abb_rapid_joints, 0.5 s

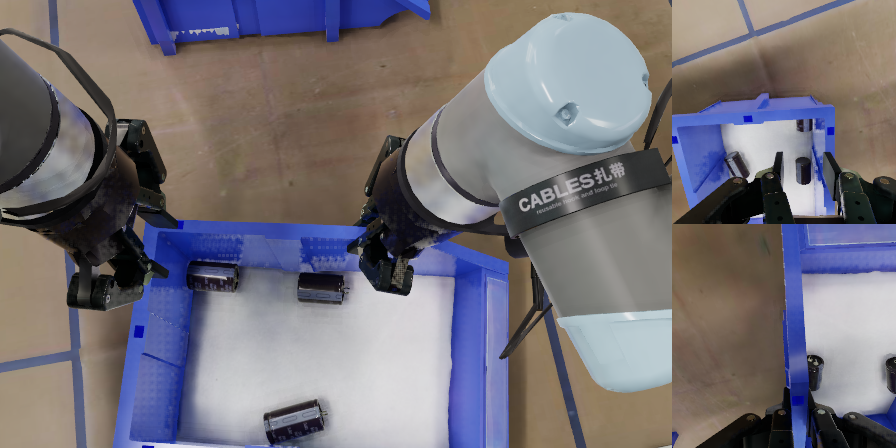R joints 105 -97 131 -133 -73 122, 344 -61 141, 6 32 -94, -96 27 3, 13. L joints -103 -80 -118 -71 81 -86, 350 106 205, -4 -16 -99, 95 -30 1, 38. Camera 163 -6 775, 30 -5 -95, -18 -98 0
T_ROB_R: MoveAbsJ [105.2,-97.2,130.9,-132.7,-73.3,122.4], vmax, fine, tool0;
T_ROB_R: g_MoveTo 12.8;
T_ROB_L: MoveAbsJ [-103.4,-80.4,-118.3,-71.2,80.7,-86.4], vmax, fine, tool0;
T_ROB_L: g_MoveTo 37.6;

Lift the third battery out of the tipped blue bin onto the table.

T_ROB_R: MoveAbsJ [117.2,-87.5,110.3,-114.8,-88.8,134.6], vmax, fine, tool0;
T_ROB_R: g_MoveTo 0.0;
T_ROB_L: g_MoveTo 36.9;
